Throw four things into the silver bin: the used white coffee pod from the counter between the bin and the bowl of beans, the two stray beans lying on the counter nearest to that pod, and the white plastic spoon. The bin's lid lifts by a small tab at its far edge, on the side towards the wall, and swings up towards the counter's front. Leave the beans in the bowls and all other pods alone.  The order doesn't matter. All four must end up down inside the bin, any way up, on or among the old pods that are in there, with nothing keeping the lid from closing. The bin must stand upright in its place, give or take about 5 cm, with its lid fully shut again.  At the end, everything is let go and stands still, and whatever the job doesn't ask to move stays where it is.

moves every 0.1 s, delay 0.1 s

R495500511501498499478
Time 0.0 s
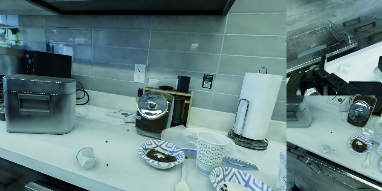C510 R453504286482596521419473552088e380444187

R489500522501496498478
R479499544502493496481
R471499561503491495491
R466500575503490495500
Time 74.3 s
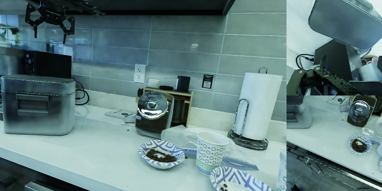C510 R407488400472591531418494444086e411431260

hold
hold
hold
hold
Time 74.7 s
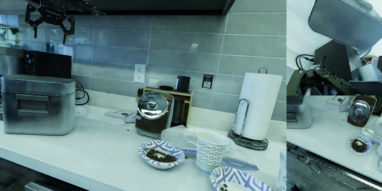C510 R407488400472591531418494444086e411431260

hold
hold
hold
hold
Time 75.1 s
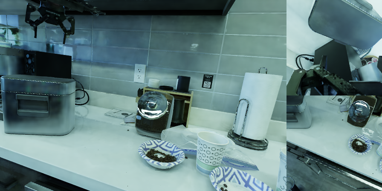C510 R407488400472591531418494444086e411431260

hold
hold
hold
hold
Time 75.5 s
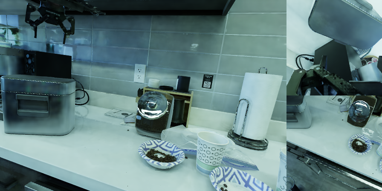C510 R407488400472591531418494444086e411431260

done
